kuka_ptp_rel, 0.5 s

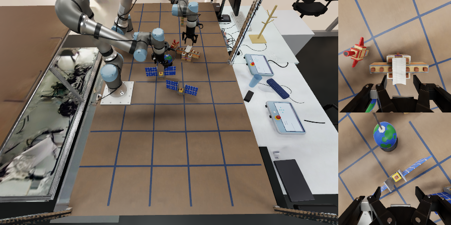R joints 89 -101 131 -119 -82 -57, 358 -208 146, -2 16 -99, 83 -55 -10, 88. L joints -105 -119 -83 -67 90 -83, 615 68 151, 1 1 -100, 92 -38 1, 67. Camera 434 -1131 991, -1 49 -87, 100 -1 -1

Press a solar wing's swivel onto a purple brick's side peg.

R: PTP_REL {A1 -3.13, A2 -0.84, A3 1.04, A4 0.14, A5 2.90, A6 -21.72}
R: GRIP(87.8)
L: GRIP(67.6)
